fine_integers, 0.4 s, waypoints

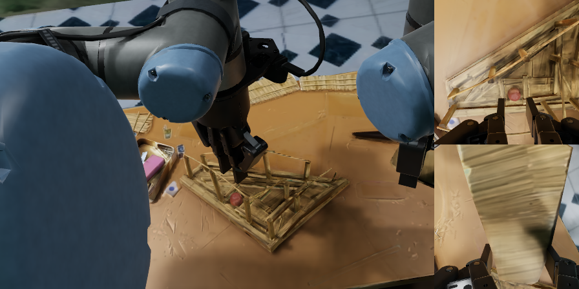R 463 -183 125, -8 4 -100, -88 47 9, 55. L 535 48 72, -6 -2 -100, -76 -65 5, 24. Camera -2 18 714, 68 6 -74, -5 -99 -13
46329,-18312,12471,15927,-26483,-1215,5490,53543,4829,7220,28153,-13042,-708,2434

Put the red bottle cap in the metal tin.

46305,-18304,12486,15925,-26491,-1222,3987,53256,4755,2561,28149,-13048,-756,2372
